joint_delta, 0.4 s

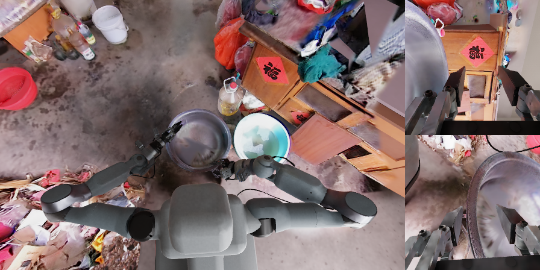R joints -40 -2 -16 142 18 1 -34, 239 -66 454, 14 74 -66, 82 29 50, 46. L joints 152 14 -81 -121 -159 -4 33, 468 89 533, 67 -74 0, 0 0 100, 45. Camera 58 -11 1569, 31 -1 -95, -6 -100 -1

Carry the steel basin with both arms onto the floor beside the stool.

R565468419501525486516499 L500500500500500500500501
